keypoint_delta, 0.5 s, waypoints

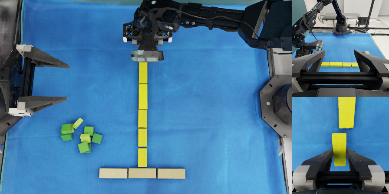R 22 775 370, 2 100 0, -100 2 0, 27. L -173 523 159, 99 10 0, 0 -1 -100, 67. Camera 801, 2 97 23, 100 -2 0

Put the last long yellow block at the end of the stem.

R492504494483501500509499500 L500500500500500495500500504
